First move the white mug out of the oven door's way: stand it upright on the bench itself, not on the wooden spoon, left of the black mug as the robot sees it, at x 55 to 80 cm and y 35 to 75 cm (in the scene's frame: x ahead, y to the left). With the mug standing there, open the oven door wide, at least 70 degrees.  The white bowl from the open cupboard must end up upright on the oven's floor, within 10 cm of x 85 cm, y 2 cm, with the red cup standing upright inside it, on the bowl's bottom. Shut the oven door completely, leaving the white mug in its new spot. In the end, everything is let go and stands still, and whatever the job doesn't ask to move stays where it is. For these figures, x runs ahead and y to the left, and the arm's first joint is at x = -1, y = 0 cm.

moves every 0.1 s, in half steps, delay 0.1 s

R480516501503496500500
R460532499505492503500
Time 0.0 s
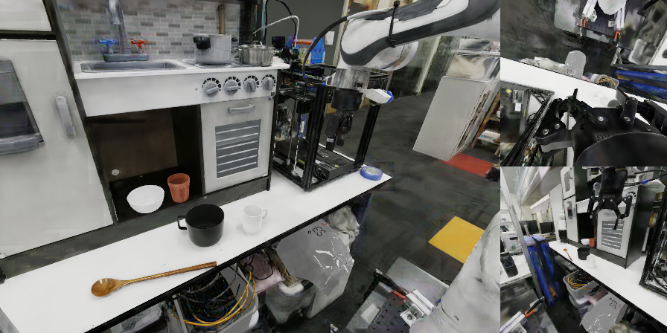C529 R567573415493599486438485423087e625489319

R438550500509488505500
R423562498511486507500
R422564497509486508500
R421564498510486510500
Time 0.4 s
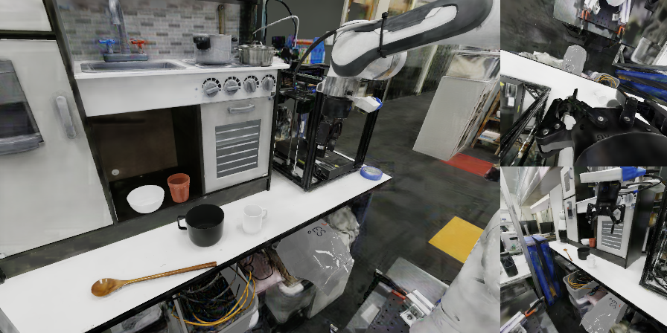C529 R559579415493599489442487420087e623489320

R422564500510486510500
R423562501510486510500
R422562500510486510500
R419562499510484510500
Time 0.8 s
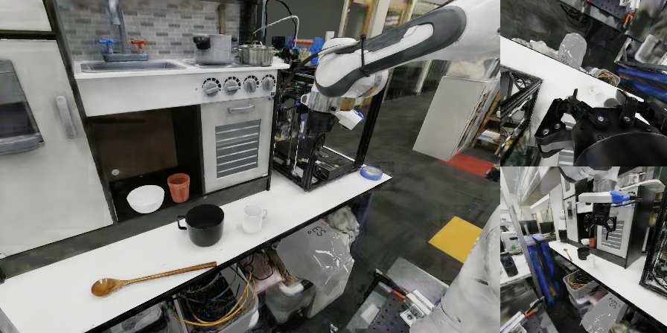C529 R548588415490599494448489415087e619489324

R420562501510484510500
R420562501512484508500
R420564501512486508500
R420562501510486510500
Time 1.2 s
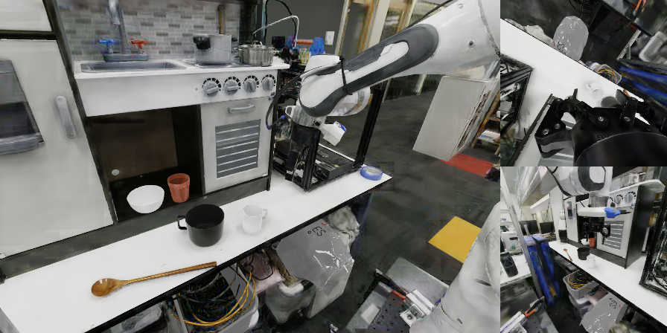C529 R537597415488599498455493411087e614489328

R419562499510486510500
R420562501510486510500
R426560501510486510500
R444544502508488506500
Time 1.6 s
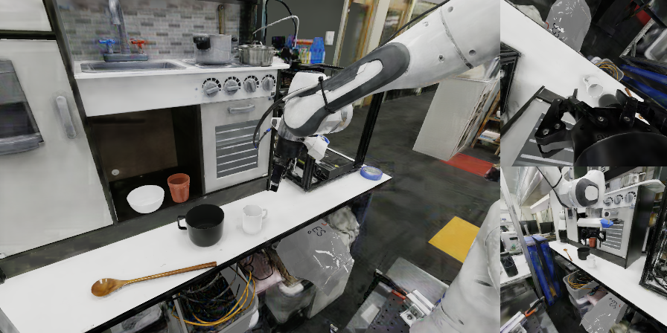C529 R525606414484599502461496408087e607491332

R451538504508490506500
R455528506508492506500
R457524507506492508500
R460520505505494506500
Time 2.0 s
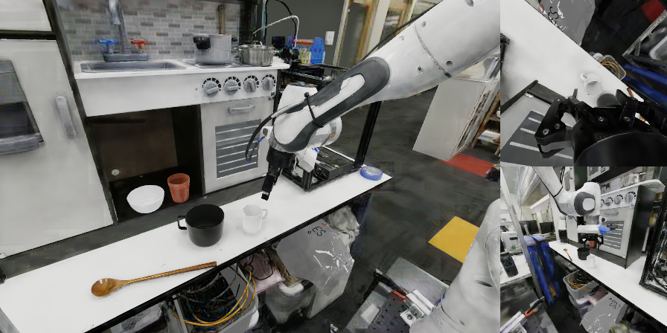C529 R519613414483598505465499406087e601492335

R465518505504494505500
R468514505504496505500
R469512507504496505500
R471510506504496505500
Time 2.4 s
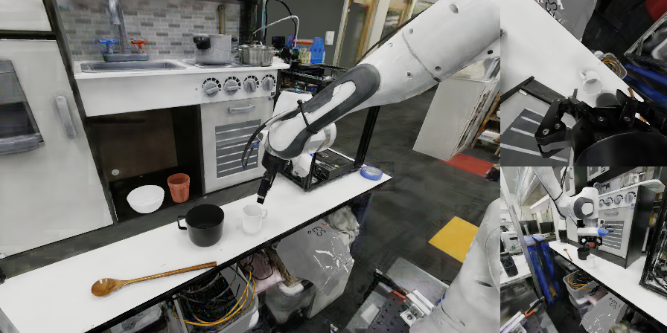C529 R516616414482598506467500405087e598493336

R471510506502496506500
R473510504502496506500
R477506506502496506500
R482504507
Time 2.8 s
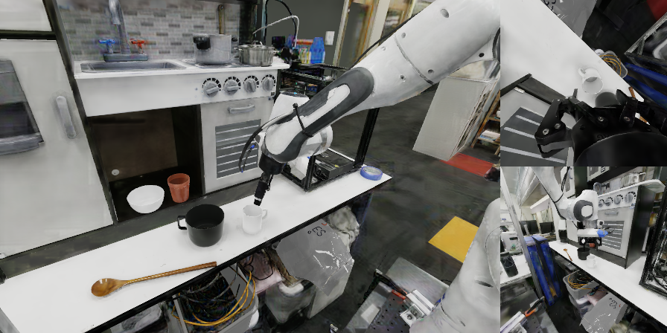C529 R513617414481598506469500405087e597494337

R485500504
R488498505
R488498505
R488498505
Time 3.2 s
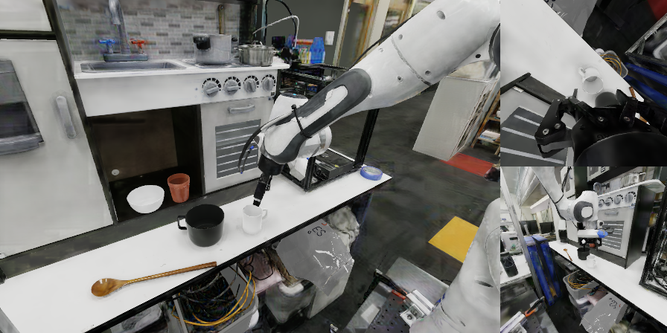C529 R513618414480598507469500405087e596494338

R490498503
R493500501
R496500501
hold
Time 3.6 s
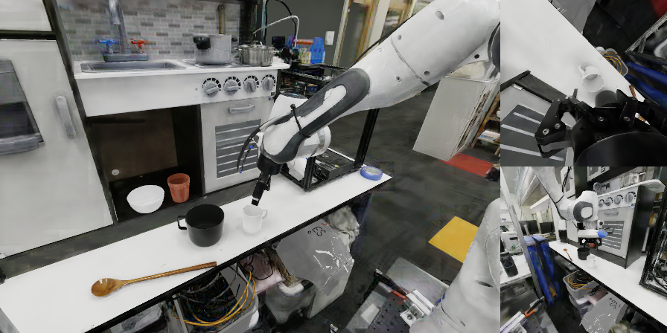C529 R511617414479597507470500405087e596494338

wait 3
R496526501
R490552503
R484580506
R482596507
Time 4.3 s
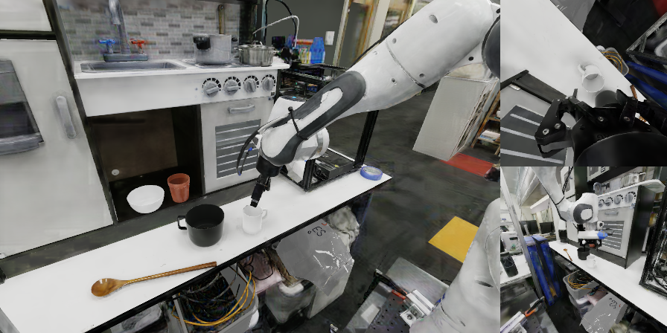C529 R510620414478597507470500405087e593495339

R479604509
R479602512500498497500
R482574512
R486546511
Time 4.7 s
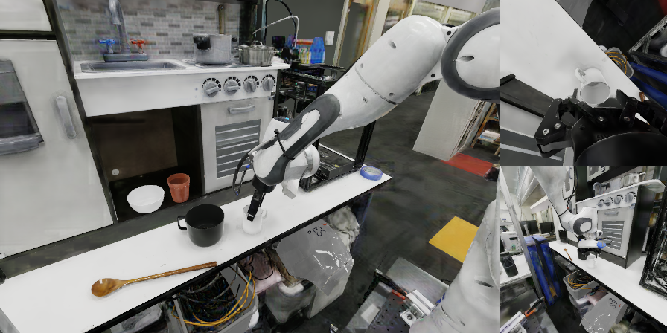C529 R508635415479598507470501405087e585500345

R490520510
R495502507
R498496504
R500496503
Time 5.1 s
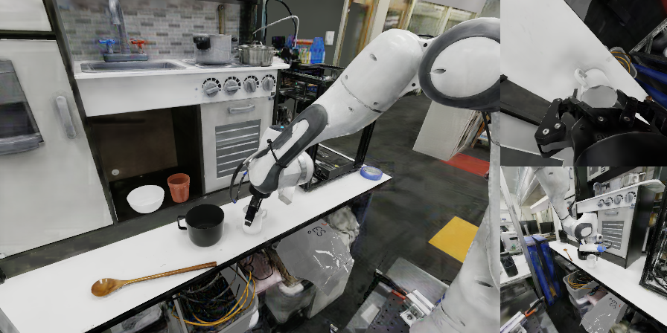C529 R506640416480598507471501404087e581503348

R501498502500500503460
R501498502498500501460
R504498502500500500460
R504498502500500500460
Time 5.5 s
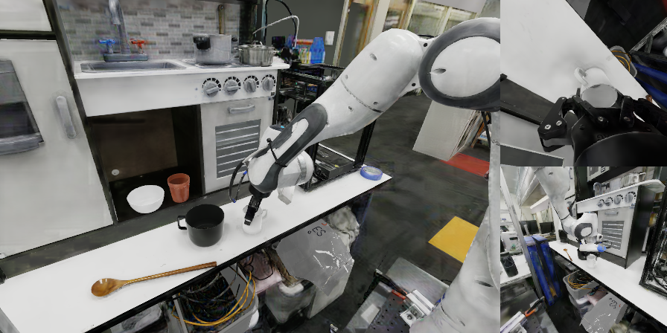C529 R506640416479597507471501404072e581503348

R504500499500500500460
R503500497500500500460
R503500497500500500460
hold
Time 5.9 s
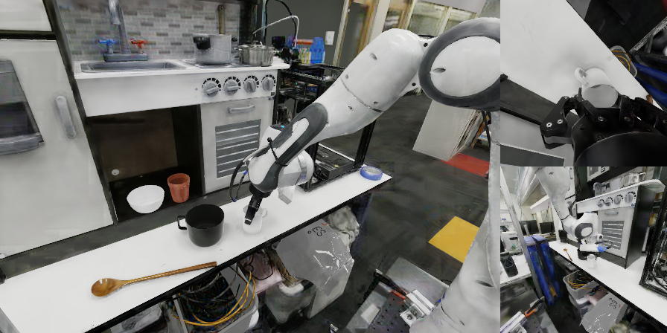C529 R506640416479597507470500404069e582503348

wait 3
R502468499
R502436499
R503396497
R506362495
R509342495
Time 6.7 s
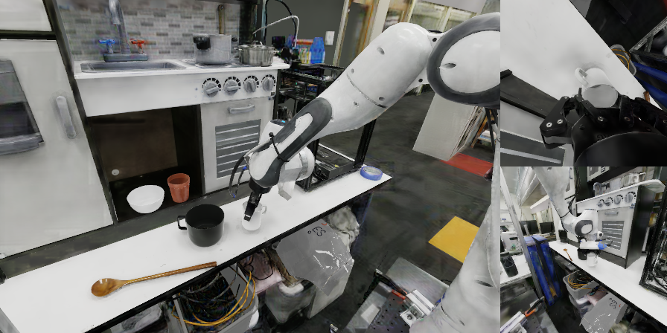C529 R505634417478597508472501404069e585501346

R509336492
R510380490
R510428490
R508472491498504494490
